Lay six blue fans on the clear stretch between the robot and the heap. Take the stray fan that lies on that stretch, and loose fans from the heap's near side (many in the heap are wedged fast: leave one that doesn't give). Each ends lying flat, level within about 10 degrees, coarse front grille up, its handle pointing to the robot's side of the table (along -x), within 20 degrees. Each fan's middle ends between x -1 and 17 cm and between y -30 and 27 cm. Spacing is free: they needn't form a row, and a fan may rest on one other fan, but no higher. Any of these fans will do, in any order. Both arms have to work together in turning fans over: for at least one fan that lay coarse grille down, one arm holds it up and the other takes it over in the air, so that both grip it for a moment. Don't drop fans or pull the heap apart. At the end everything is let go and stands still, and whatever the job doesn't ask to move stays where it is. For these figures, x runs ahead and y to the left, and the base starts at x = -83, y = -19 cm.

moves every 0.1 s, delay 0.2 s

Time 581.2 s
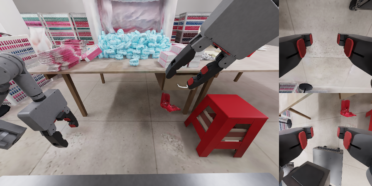C535 R546553350458586529590544501106e627499275 L391640335500600503500503400106e354578302 E500535

L499501499499499500500e498500499
L495503495498496499500e494502495
L489506490496491497500e487505489
L483510484494486496500e481506483
L479512480493481495500e476506478
L475511476491477494500e472505472
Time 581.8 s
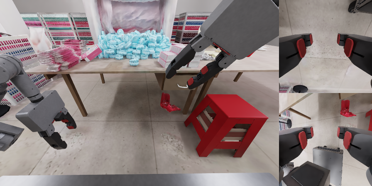C535 R546553350458586529590544501106e627499275 L388642332503600499509498400106e350579299 E500535

L472509474490474493500e470503467
L469507473491471494500e468500462
L465502473491468495500e467494457
L462495476492466495500e469488454
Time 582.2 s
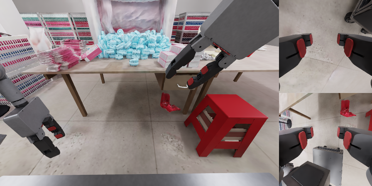C535 R546553350458586529590544501106e627499275 L377647322515598489543484411106e339580286 E500535

L459488480494464495500e471482451
L457480485496463497500e474474450
L455471490497463498500e479465452
L456461498500465499500e486458456
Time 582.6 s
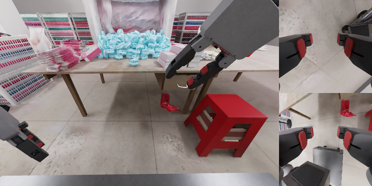C535 R546553350458586529590544501106e627499275 L361643312528595491579471446106e326575267 E500535

L458451506503466501500e492452461
L461439513505469503500e498446467
L468429521507472503500e505441475
L479423528509476504500e512440483
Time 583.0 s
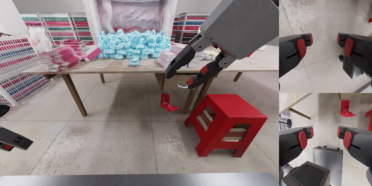C535 R546553350458586529590544501106e627499275 L342625313530595508595471492106e321557249 E500535

L495419536510482505500e518439491
L513417542511486504500e524441500
L533419545511491503500e529444507
L553425546510496502500e534449515
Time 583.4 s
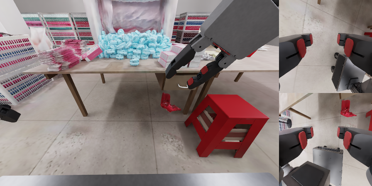C535 R546553350458586529590544501106e627499275 L337592326519594530595475520106e327532243 E500535

L572434545509500501500e537454521
L588447541507504500500e540460526
L600459534504507498500e541467530
L607472525502509497500e542473532
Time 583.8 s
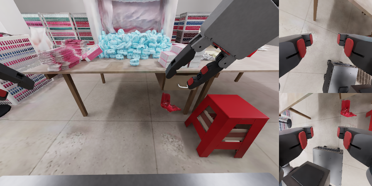C535 R546553350458586529590544501106e627499275 L362561346516588544594473521106e341512249 E500535

L609484515500510496500e540480530
L606492505498510494500e537486529
L599499497496510494500e534491527
L589504490495510495500e532494525
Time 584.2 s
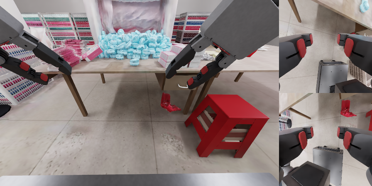C535 R546553350458586529590544501106e627499275 L407550355526586544594467508106e357501261 E500535

L575506486495508495500e526497520
L560505486495507496500e521499516
L542504489496505497500e516500512
L524503492498503499500e508500506
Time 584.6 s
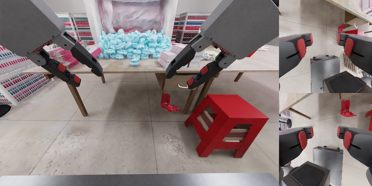C535 R546553350458586529590544501106e627499275 L442551352538586534592460497106e369499271 E500535

L508501497e502500502
hold
hold
hold
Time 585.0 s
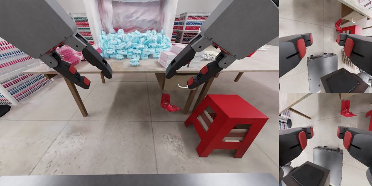C535 R546553350458586529590544501106e626499275 L451552349541586530591458495106e374498274 E500535

hold
R500485500 L500486500
R501471500 L500471500
R501467499 L500467499
R499465500 L502465499
R500466500 L501465500
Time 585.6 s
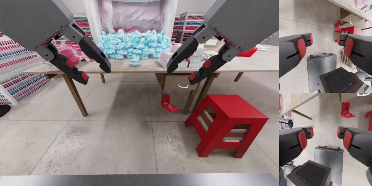C535 R546545350458586529590544500106e619496276 L451544350541586530591458496106e382497275 E500535

R500467499e468476498 L501466499e537483507
R500466499e472472497 L501467498e516476501
R502465501e484472495 L500466499502499499500
R499478500 L500479500498500501500
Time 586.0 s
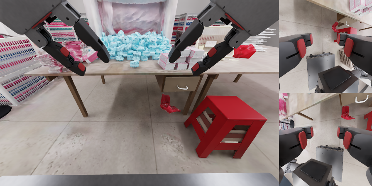C536 R551533352457586529590544501106e607491277 L456533350541586531591458496106e406494279 E500535

R500478500 L500477500
R501469500 L500469500501500499500
R500478500 L501478500499501500500
R501478501 L500477501
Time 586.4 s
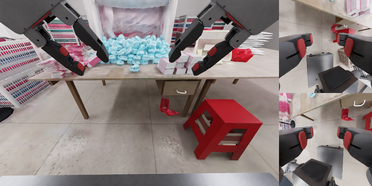C536 R546532346458586530590544501106e597491272 L451532345541585531590458496106e401494274 E500535

R501469500 L500469500501500500500
R500478500 L500478500499500501500
R500478501 L500477500
R500469500 L500470500501500499500
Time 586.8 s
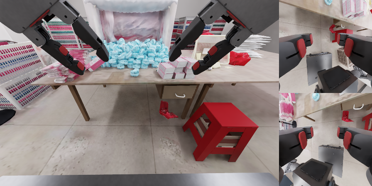C535 R544531349457585530590544501106e596490274 L449531348542585531590457496106e400493277 E500535

R500478500 L500478500499501500500
R501478501 L500477501
R500469500 L500469500502499500500
R500478500 L500478500499500501500
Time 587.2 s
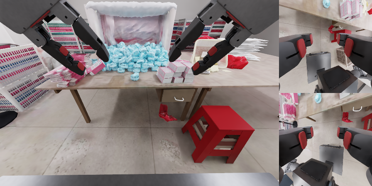C535 R547532346458586529590544501106e599491272 L452532345542585531590457496106e403493274 E500535

R501478500 L500478500
R500469500 L500470500501500499500e503472493
R501479500 L500478500499501501500e506475497
R501478500 L500477501
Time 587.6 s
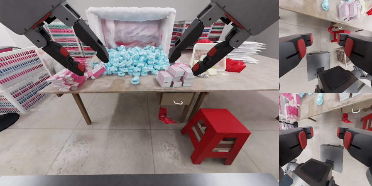C535 R548531350457586529590544502106e601490277 L453531348541586531591458497106e405492276 E500535

R500469500 L501469499502500499500
R500479500 L501478500499500500500
R500479501 L500478500
R500469500 L500470499501500499500
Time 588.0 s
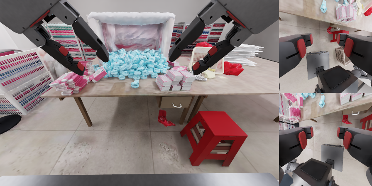C536 R548533348457586530590544501106e600493275 L453533347542585531590458495106e405494275 E500535

R501478500 L500478500499501501500
R501478500 L500477501
R500469500 L500469500502499499500
R500478500 L500478500499500500500
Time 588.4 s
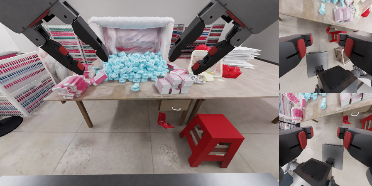C535 R546534347457586529590544501106e599494275 L451534346542586531590457496106e403495274 E500535

R500493501 L501492500
hold
hold
hold
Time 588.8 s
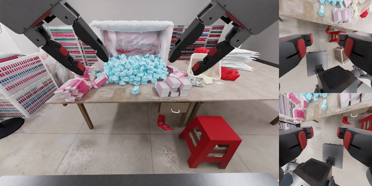C535 R546533345458586529590544502106e598492274 L450532344542585531590457497106e403493271 E500535

hold
B505502500
B509504500
B514506500
B517508500
B518509500
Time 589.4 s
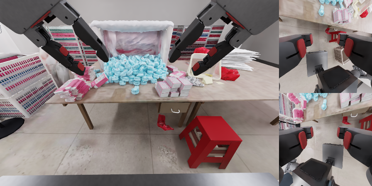C535 R545533345458586529590544502106e598492274 L450532344542585531590457497106e403493272 E500535

B518509500
B518509500
B518509500
B518509499
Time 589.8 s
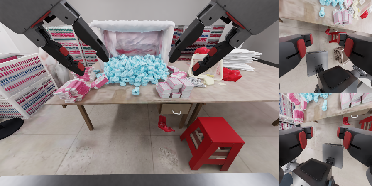C535 R546532352458586528590544502106e599491281 L451531350542585531590457497106e404492278 E500535

B519510499
B519510500
B519510500
B518509500
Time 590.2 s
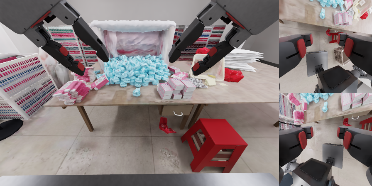C536 R547534347458586529590544501106e599494275 L452534347542585531590457496106e404494275 E500535

B518509500
B518509499
B518509499
B518510500
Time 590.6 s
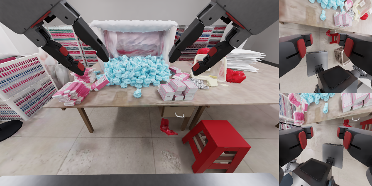C536 R548532344458586529590544501106e601492273 L453531344542585531590457496106e405492272 E500535

B518510500
B518510500
B519509499
B519509499
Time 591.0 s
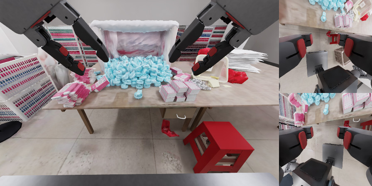C536 R547536349457586528590544502106e601495278 L452535347542585531590457497106e405496274 E500535

B519509500
B518509500
B518509499
B518509499
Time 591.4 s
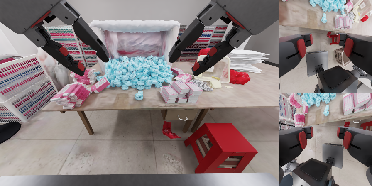C535 R547530348458586529590544501106e600489277 L452529347542585531590457496106e405490275 E500535

B518509500
B518510500
B518510499
B518510499
